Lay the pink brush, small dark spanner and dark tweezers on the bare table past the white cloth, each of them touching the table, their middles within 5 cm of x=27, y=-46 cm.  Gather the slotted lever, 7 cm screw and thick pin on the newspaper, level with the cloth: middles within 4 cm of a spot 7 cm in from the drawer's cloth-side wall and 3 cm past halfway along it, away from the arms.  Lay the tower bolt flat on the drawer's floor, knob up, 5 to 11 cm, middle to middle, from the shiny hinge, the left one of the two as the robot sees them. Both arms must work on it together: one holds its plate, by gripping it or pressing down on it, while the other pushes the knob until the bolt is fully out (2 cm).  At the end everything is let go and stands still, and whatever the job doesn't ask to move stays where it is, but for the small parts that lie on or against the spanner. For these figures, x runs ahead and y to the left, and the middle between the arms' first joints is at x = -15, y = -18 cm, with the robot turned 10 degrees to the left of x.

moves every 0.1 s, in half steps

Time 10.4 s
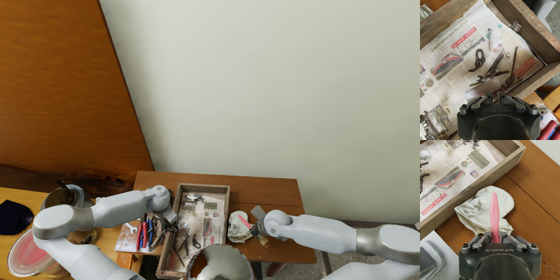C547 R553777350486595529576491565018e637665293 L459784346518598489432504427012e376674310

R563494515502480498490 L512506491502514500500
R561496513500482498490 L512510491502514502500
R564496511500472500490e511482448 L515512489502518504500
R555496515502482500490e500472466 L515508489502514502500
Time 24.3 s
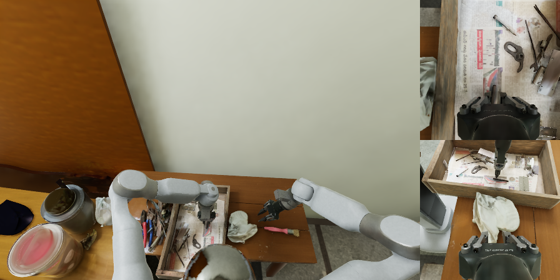C547 R561767359452588499498500600030e633653293 L496797360501600492400501501016e423672346

L492478460498466500500
L490482451498466500500
L487486441500466500500
L485488433500466500500
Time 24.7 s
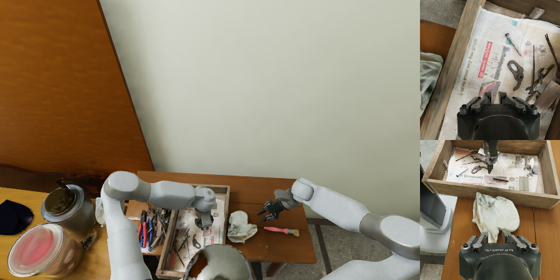C547 R561767359452588499498500600030e633653293 L494793351502600492404500474016e417671344

L484494425498470500500
L484496423498472500500
L487498437498480500500
L489500441498480500500
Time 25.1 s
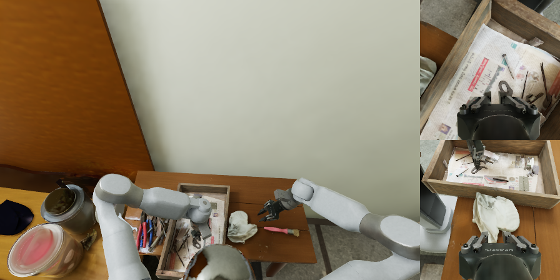C547 R561767359452588499498500600030e633653293 L490793339504600493411500455016e411671341

L489502445500478500500
L491502445498482498500
L496502462498488498500
L495502470498486500500e496498498
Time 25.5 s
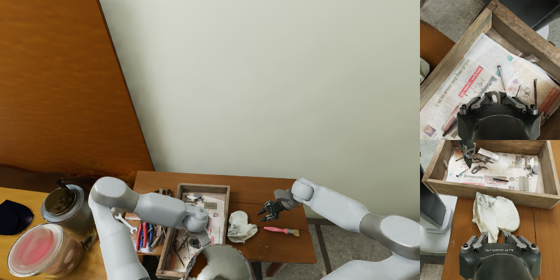C547 R561767359452588499498500600030e633653293 L489793331505600493418500443016e407673339

L495502474500484500500e498496498
L493502476500486500500
L495502478500488500500
L497502480498490500500
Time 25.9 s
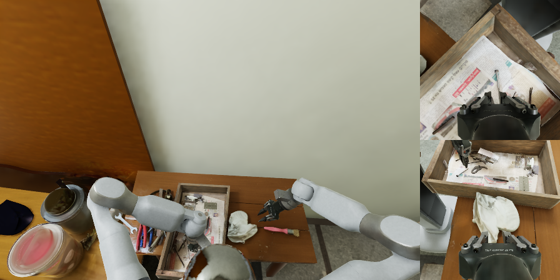C547 R561767359452588499498500600030e633653293 L488794327506600494423501436016e406674339

L499500486
L498504492500492500500e506488502
L498506490500484500500e508488502
L497506488500484500500
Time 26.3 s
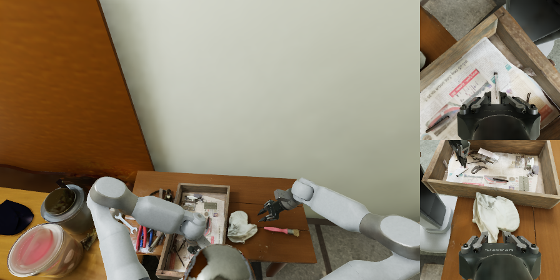C547 R561767359452588499498500600030e633653293 L488794325506600494429500430016e407673339

L497506488500484500500
L496504492500490500500e526458505
L494500500
L498500496
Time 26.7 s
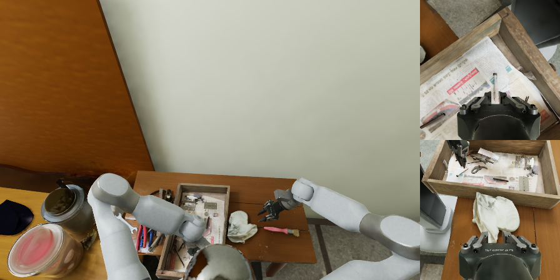C547 R561767359452588499498500600030e633653293 L487795324507600495434501425016e410667340

L500500496
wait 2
L509508488500504500500
L517514483500506500500
L517516479e545490518
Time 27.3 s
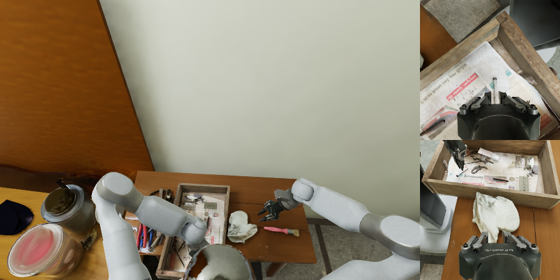C547 R561767359452588499498500600030e633653293 L490797322507600494432501426016e414668342

L511514487498504502500e543482514
L504512496
L502512504
L502514500e532480506
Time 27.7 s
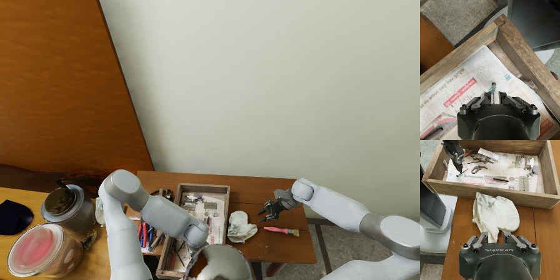C547 R561767359452588499498500600030e633653293 L491799320506600494431500428016e419666344

L502514500e542470508
L500512506
L500512504
L500508500e532476502
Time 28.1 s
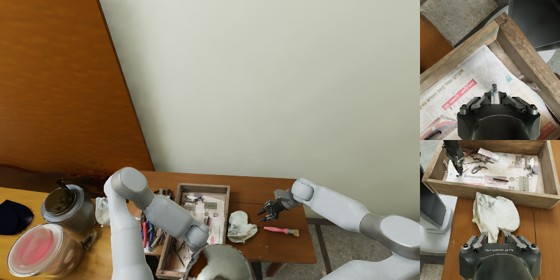C547 R561767359452588499498500600030e633653293 L491802319506600493431500427016e425663345

L500504500e530474501
L498500508
hold
hold
hold
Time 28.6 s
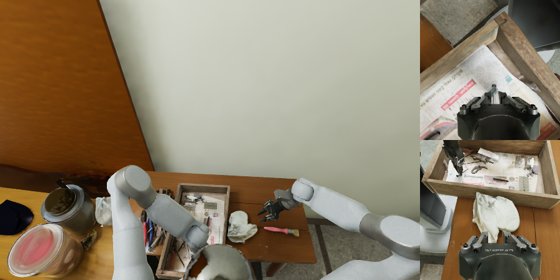C547 R561767359452588499498500600030e633653293 L491802320506600494431500427016e429660345

L500500502502500500484
L500500500502500500484
L500500498500500500491e518482499
Le518482499
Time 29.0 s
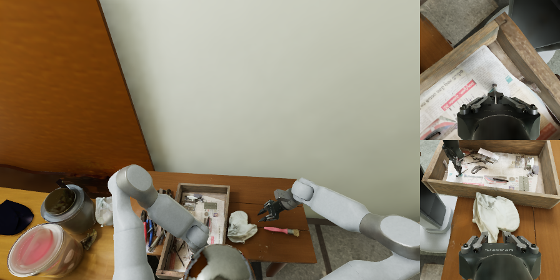C547 R561767359452588499498500600030e633653293 L491802320506600494431500427004e430659345

hold
hold
hold
hold
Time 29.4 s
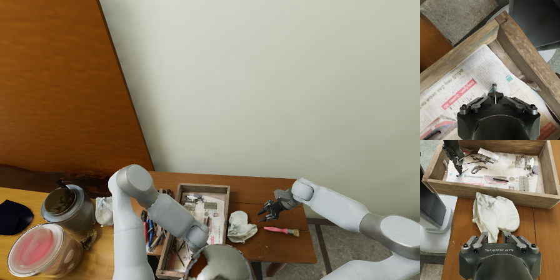C547 R561767359452588499498500600030e633653293 L491802320506600494431500427004e430658345

L502486504500514500496
L501472512500528500496
L503470522502534500496
L503476528502534500496
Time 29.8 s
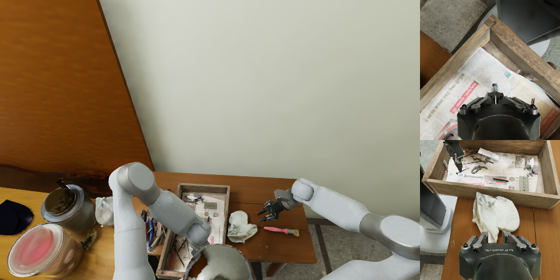C547 R561767359452588499498500600030e633653293 L492798321505600493420500440004e434651343

L506480538500534500496
L508482546500534500496
L511486561502534500496e498496498
L513490565502534500496e490508504
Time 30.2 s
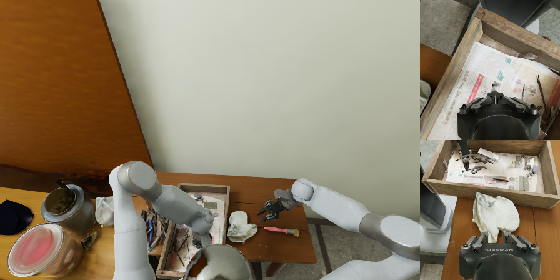C547 R561767359452588499498500600030e633653293 L493794331503600491406500467004e437647341

L519494569502532498496
L518496575502532500496
L511498553502518500496e492520508
L511502555502518500496e483532511
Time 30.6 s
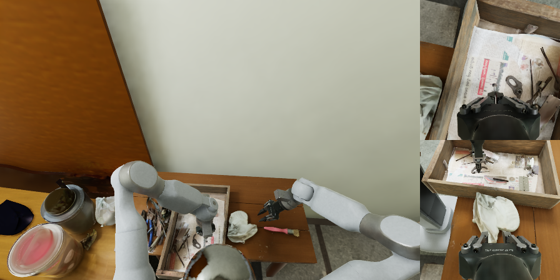C547 R561767359452588499498500600030e633653293 L496793343501600492401500486004e437649342

L515504559498528500496
L516500549500518498496
L512504545502518498496e496526510
L510510543500528500496e495536514
